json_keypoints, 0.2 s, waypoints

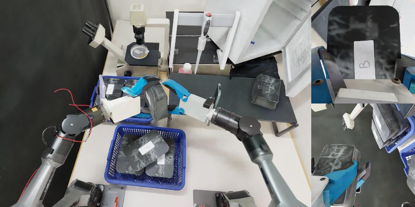R 305 2 356, 52 83 -21, -38 1 -93, 86. L 296 37 361, 66 -71 -25, 39 4 92, 127. Camera -81 7 915, 53 3 -85, 6 -100 0
{"right": {"points": [242.8, -97.6, 380.5, 324.8, 1.8, 405.0, 284.6, 2.6, 306.8]}, "left": {"points": [216.9, 122.3, 392.1, 324.9, 40.0, 428.8, 267.2, 34.7, 294.2]}}

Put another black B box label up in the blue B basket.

{"right": {"points": [241.9, -97.0, 379.9, 321.1, 3.2, 399.5, 284.5, 3.4, 310.6]}, "left": {"points": [216.8, 122.3, 391.6, 319.8, 39.6, 416.9, 272.1, 35.1, 305.4]}}
